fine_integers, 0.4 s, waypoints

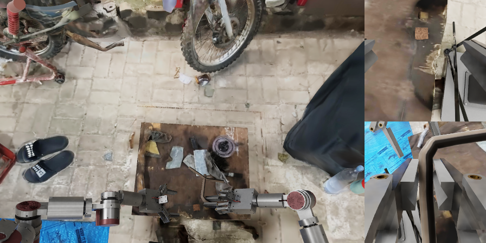R 299 -86 213, 7 78 -63, 95 -24 -19, 14. L 301 40 117, 10 -65 -76, -98 -17 2, 81. Camera 48 2 1450, 43 3 -90, 6 -100 0
29924,-8631,21274,-19248,-13627,-7308,1443,30103,3980,11655,19793,-16521,7230,8073

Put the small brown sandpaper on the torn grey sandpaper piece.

30887,-11275,13772,-22473,-16937,-4896,0,31151,-304,5581,19941,-16880,7054,8216
